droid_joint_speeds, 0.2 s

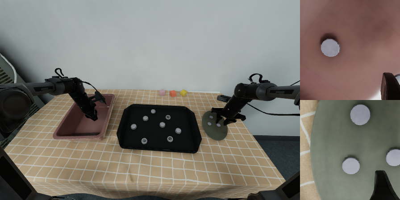R joints -12 107 -66 -1 49 12, 343 -376 48, 6 -3 -100, -39 -92 0, 32. L joints 7 111 -75 -4 56 54, 376 314 56, 5 -4 -100, -75 -66 -1, 18. Camera -2 13 534, 73 -1 -68, -1 -100 0

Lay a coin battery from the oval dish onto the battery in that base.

[0.00, 0.00, 0.00, 0.00, 0.00, 0.00, 0.69, 0.00, 0.00, 0.01, 0.00, -0.01, 0.01, 0.88]
